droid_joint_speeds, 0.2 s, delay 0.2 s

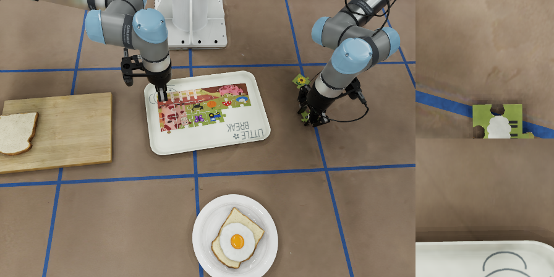R joints 20 -58 98 -88 103 160, 332 -104 17, 0 0 -100, -99 -10 0, 0. L joints -39 -102 -98 -109 -116 192, 430 357 14, 0 0 -100, 96 26 0, 45. Camera 852 -40 828, -41 8 -91, 8 100 5

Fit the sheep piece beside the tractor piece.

[0.00, 0.00, 0.00, 0.00, 0.00, 0.00, 1.00, -0.10, 0.03, -0.25, 0.27, -0.06, -0.78, 0.60]
